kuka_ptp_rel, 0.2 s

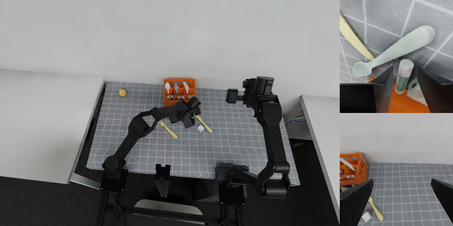R joints 1 70 75 -45 0 0, 351 -296 332, 76 0 -65, 2 -100 1, 86. L joints -47 133 95 -29 -12 113, 382 -54 21, 41 -12 -91, -32 91 -27, 32. Camera -154 29 1009, 48 1 -88, 7 -100 2

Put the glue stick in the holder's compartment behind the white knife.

R: GRIP(86.0)
L: PTP_REL {A1 0.00, A2 0.20, A3 -0.28, A4 0.51, A5 -0.01, A6 -0.02}
L: GRIP(10.8)
